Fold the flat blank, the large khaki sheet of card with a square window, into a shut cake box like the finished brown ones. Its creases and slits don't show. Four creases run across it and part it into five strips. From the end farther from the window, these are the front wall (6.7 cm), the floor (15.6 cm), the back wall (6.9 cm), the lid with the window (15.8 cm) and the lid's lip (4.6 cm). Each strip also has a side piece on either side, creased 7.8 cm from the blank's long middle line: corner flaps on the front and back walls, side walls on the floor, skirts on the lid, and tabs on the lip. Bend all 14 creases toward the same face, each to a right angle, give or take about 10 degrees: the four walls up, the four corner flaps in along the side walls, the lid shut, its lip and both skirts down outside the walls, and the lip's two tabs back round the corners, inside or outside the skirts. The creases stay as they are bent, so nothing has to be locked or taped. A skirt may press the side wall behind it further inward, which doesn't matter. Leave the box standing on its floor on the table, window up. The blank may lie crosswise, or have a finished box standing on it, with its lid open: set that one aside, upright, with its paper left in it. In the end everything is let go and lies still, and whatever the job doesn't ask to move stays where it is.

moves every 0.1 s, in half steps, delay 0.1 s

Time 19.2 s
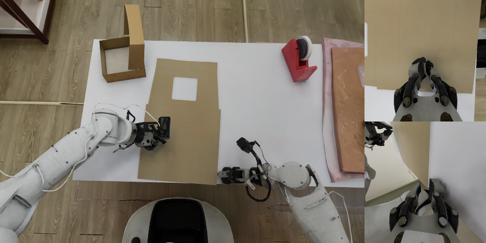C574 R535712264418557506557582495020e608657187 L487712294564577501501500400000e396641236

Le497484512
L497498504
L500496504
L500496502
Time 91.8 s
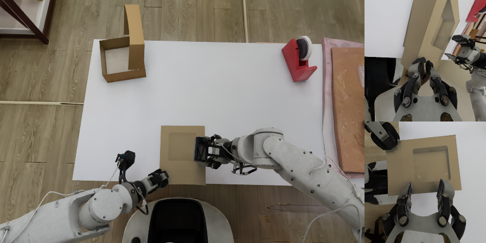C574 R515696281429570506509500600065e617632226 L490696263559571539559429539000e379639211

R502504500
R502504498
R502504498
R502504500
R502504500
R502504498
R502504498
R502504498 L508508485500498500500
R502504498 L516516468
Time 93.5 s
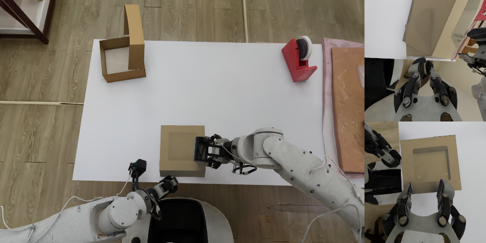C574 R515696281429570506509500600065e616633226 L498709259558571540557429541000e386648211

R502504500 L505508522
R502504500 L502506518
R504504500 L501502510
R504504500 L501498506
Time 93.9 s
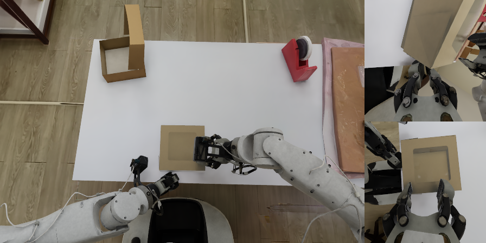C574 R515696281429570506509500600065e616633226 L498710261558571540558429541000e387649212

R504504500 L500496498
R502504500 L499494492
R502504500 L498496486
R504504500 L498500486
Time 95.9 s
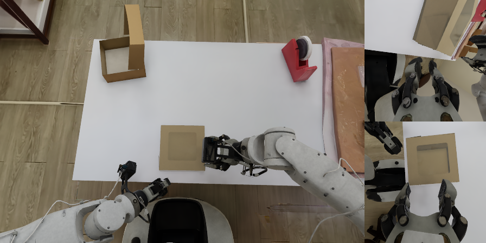C574 R522690279429571505508501600078e621628221 L488704256558571540558429541019e378639207

R565476484500502500515 L433470494500500500511
R564474482500502502525 L439470499500504500522
R566474482502500500523 L448470502502508500520
R562478482502500500516 L453470508502508500513
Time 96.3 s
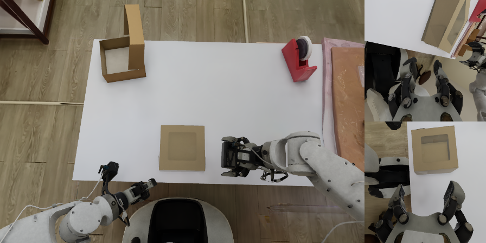C574 R536685275429571505508501600117e626620211 L475698255560570538558429539051e369622202

R535486492 L455466512502516500524
R512494499 L458458517504524498523
L457458523506524499536
L462466523506518499524
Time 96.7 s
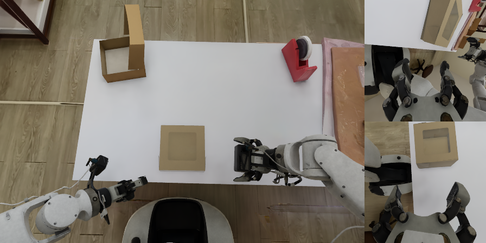C574 R541683273429571506508500600119e628617207 L467690256567569528562428530083e366610200

L470472520504514500514
L481484512502508500500
L485486512504506500523
L487486508502508500523
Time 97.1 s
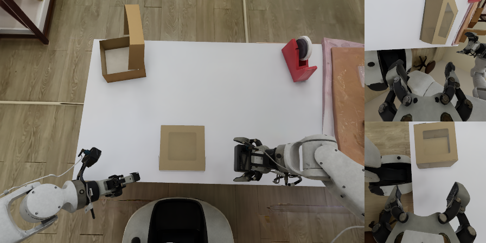C574 R541683273429571506508500600119e628617207 L463687257569568524563427524101e365605198

L483486512502508500515
L487488512502506500500
L489490509502506500500
L491488509502506500500
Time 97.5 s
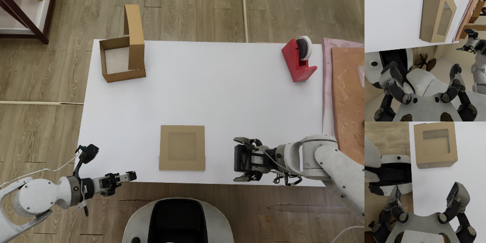C574 R541683273429570506508500600119e628617207 L461684258571567520564426520119e365603198

L489488509502504500500
L489488509502504500500
L493494507
L497496506
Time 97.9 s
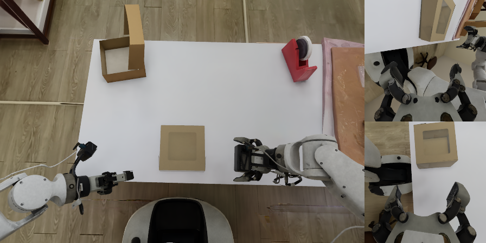C574 R541683273429570506508500600119e628617207 L459683259572567518565426518119e365602197

L500498504
L500498504
L500498504
L500498504
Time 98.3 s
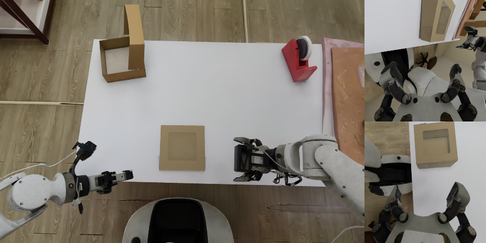C574 R541683273429570506508500600119e628617207 L459683259572567518565426518119e365602197

hold
hold
hold
hold
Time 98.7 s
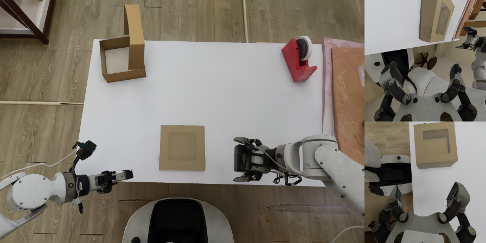C574 R541683273429570506508500600119e628617207 L459683259572567518565426518119e365602197

hold
hold
hold
hold
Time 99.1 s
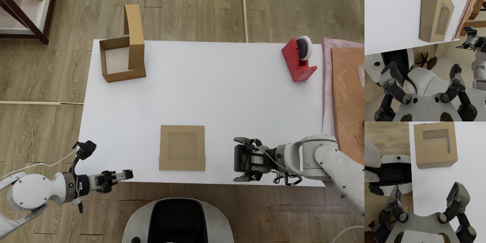C574 R541683273429570506508500600119e628617207 L459683259572567518565426518119e365602197

done
